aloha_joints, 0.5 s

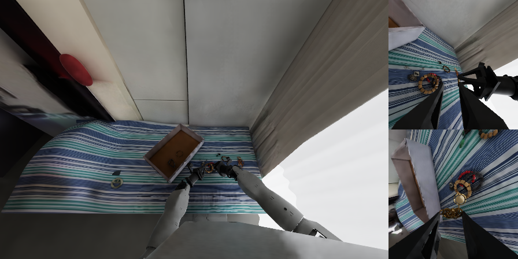R joints 0 -33 39 87 -111 -14 -30, 451 -108 149, 41 44 -80, -53 -60 -60, 44. L joints -15 5 -16 -75 40 6 30, 438 -14 171, 71 -67 -22, -31 -57 76, 31. Torso joints -205. Base. Camera 159 58 1041, 59 0 -81, 0 -100 0
[-0.255, 0.080, -0.288, -1.317, 0.694, 0.108, 0.519, 0.35, -0.004, -0.573, 0.688, 1.524, -1.930, -0.238, -0.517, 0.49, -0.205, 0.000, 0.000, 0.000]

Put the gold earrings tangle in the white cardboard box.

[-0.258, 0.069, -0.309, -1.292, 0.677, 0.055, 0.550, 0.36, 0.018, -0.539, 0.656, 1.532, -1.973, -0.185, -0.526, 0.42, -0.205, 0.000, 0.000, 0.000]
